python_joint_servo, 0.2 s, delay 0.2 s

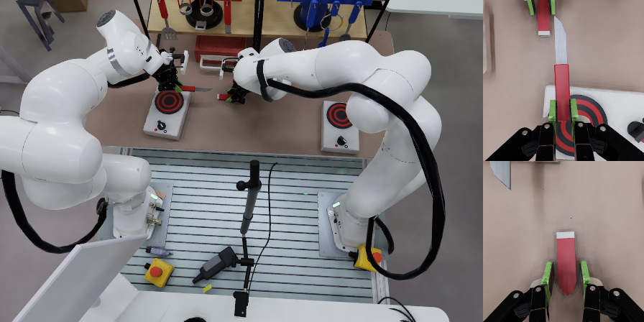R joints 34 14 15 -128 52 160 -87, 396 73 17, 2 56 -83, 100 -3 0, 36. L joints -2 -26 -7 -153 -35 125 104, 368 256 110, -2 -43 -90, -100 3 1, 18. Camera -303 9 1130, 36 1 -93, 4 -100 1
right.servo_j([0.593, 0.248, 0.257, -2.240, 0.910, 2.791, -1.523])
right.gripper.move(0.036)
left.servo_j([-0.035, -0.455, -0.119, -2.678, -0.616, 2.186, 1.821])
left.gripper.move(0.018)

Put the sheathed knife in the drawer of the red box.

right.servo_j([0.595, 0.252, 0.257, -2.238, 0.915, 2.794, -1.527])
right.gripper.move(0.000)
left.gripper.move(0.000)
